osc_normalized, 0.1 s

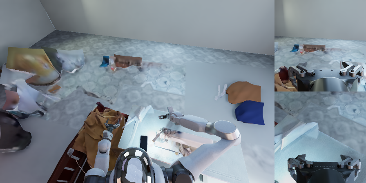R 538 -302 194, 52 11 -85, 20 -98 0, 102. L 539 206 204, 95 -16 -28, -16 -99 1, 102. Camera -44 -18 1329, 63 -3 -78, -7 -100 -3

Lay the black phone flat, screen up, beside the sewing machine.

[-0.010, 0.082, -0.030, -0.009, 0.013, -0.026, -1.00, 0.000, 0.000, 0.000, 0.000, 0.000, 0.000, -1.00]
